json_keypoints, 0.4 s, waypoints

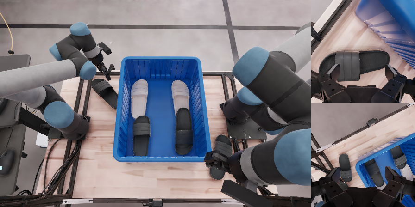R -338 -143 492, 2 11 -99, 54 84 10, 85. L 243 265 162, -22 -17 -96, -81 -51 28, 85. Camera -362 52 1049, 41 -5 -91, -11 -99 0
{"right": {"points": [-341.0, -156.4, 610.9, -366.5, -187.0, 486.2, -310.3, -99.5, 497.0]}, "left": {"points": [270.2, 285.1, 277.3, 200.8, 238.4, 176.5, 286.1, 292.0, 147.5]}}

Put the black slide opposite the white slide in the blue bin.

{"right": {"points": [-340.6, -155.9, 611.6, -366.6, -186.6, 486.9, -309.0, -99.5, 497.7]}, "left": {"points": [275.4, 332.3, 224.5, 205.4, 285.8, 124.1, 289.9, 340.6, 94.6]}}
